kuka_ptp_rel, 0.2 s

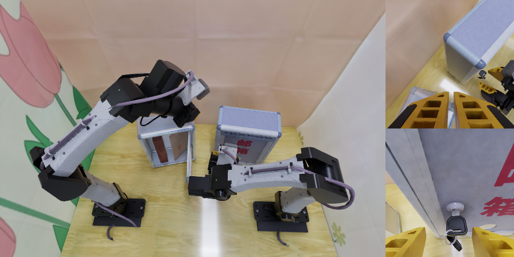R joints 85 89 55 -63 63 100, 168 -90 151, 88 -14 -46, -17 -98 -3, 42. L joints -51 83 103 -66 3 3, 224 17 350, 39 -57 -72, -82 -57 0, 3. Camera -163 1 873, 53 3 -85, 3 -100 -2

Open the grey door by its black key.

R: PTP_REL {A1 -1.31, A2 -0.47, A3 -1.07, A4 3.25, A5 0.15, A6 -2.84}
R: GRIP(42.2)
L: GRIP(2.6)
